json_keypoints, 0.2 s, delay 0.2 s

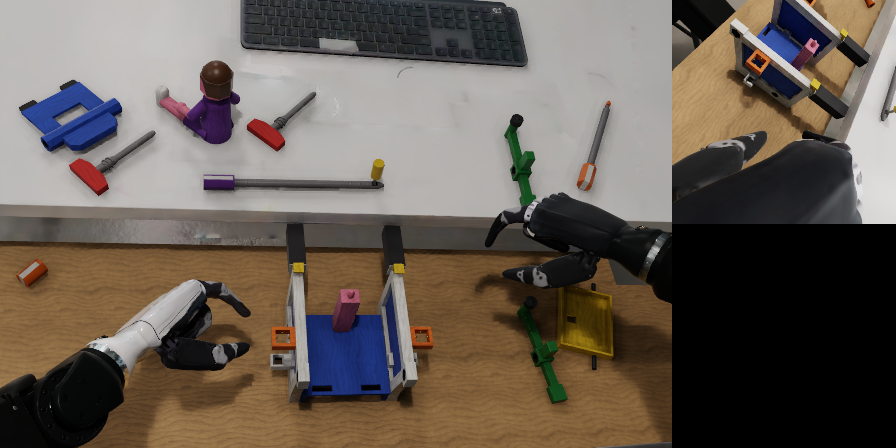R 456 -100 38, -9 64 -76, 77 53 35, 32, tips -22 89 167, -23 141 175, -27 102 120, -46 104 116, -64 103 111. L 373 181 -8, 6 -87 -48, 100 7 0, 32, tips -6 89 165, -5 142 176, 7 99 121, 26 105 118, 44 109 116. Camera 8 192 713, 57 -13 -81, -2 -99 14
{"right": {"points": [467.1, -177.3, 129.5, 436.1, -113.9, 29.0, 476.3, -86.5, 47.2], "thumb": [-21.8, 89.4, 167.3], "index": [-23.2, 140.8, 175.2], "middle": [-27.0, 101.9, 120.4], "ring": [-45.6, 104.1, 115.9], "little": [-63.9, 102.5, 111.1]}, "left": {"points": [365.6, 285.9, 49.8, 399.0, 182.7, -7.8, 346.9, 179.1, -7.9], "thumb": [-5.7, 89.3, 164.9], "index": [-4.9, 141.7, 175.6], "middle": [6.6, 99.2, 121.5], "ring": [25.7, 105.5, 118.1], "little": [44.3, 108.6, 115.6]}}

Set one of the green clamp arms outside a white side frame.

{"right": {"points": [487.8, -173.5, 166.8, 469.0, -134.7, 51.1, 504.6, -94.2, 73.6], "thumb": [-21.8, 89.6, 167.3], "index": [-23.2, 140.6, 175.2]}, "left": {"points": [365.6, 285.9, 49.8, 402.2, 183.0, -7.9, 343.8, 179.0, -8.0], "thumb": [-5.7, 89.8, 164.7], "index": [-4.9, 141.1, 175.4], "little": [44.3, 108.6, 115.7]}}
